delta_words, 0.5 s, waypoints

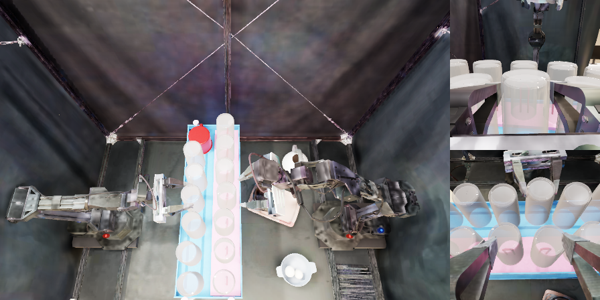R 36 682 206, -82 58 -1, -2 -1 100, 63. L -123 826 238, 99 -13 7, 7 -1 -100, 55. Camera 1213, -1 90 43, 100 1 0

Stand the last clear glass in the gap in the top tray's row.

R right 0 tipaway 0 open 1 L right 4 down 4 near 1 tipaway 0 close 14
